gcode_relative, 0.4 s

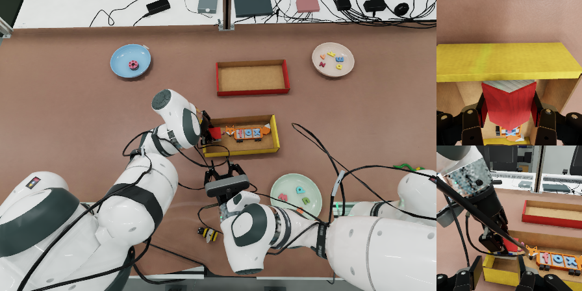R 191 35 177, 89 20 -41, 22 -97 0, 49. L 345 67 58, 7 -36 -93, 100 8 5, 52. Camera -12 26 938, 33 2 -94, -1 -100 -2

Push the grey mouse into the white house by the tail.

T1 G91 G1 X0.0 Y0.0 Z0.0 A0.0 B0.0 C0.0 S50.1
T2 G91 G1 X0.1 Y-0.2 Z-6.5 A0.1 B0.2 C-0.1 S11.9
